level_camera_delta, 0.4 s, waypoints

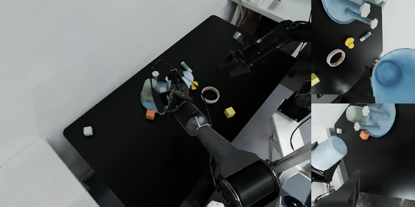R 282 629 532, -69 70 -18, 65 71 26, 100. L 87 615 454, 11 60 79, -33 -73 60, 71. Camera 885, 0 86 52, 100 0 0

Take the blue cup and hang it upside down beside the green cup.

R442468494480495511500 L485462501517487491489
